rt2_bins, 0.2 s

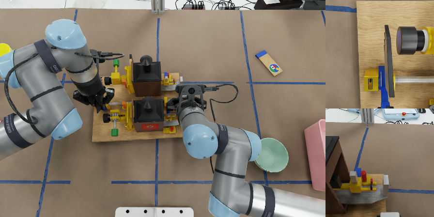R 490 -100 93, 69 3 -72, 4 -100 0, 25. L 449 195 108, -20 -2 -98, 6 -100 0, 13. Camera 187 -18 796, 35 -1 -94, 0 -100 1

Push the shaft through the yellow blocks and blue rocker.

0 128 129 128 128 128 128 254 128 128 128 128 128 128 255
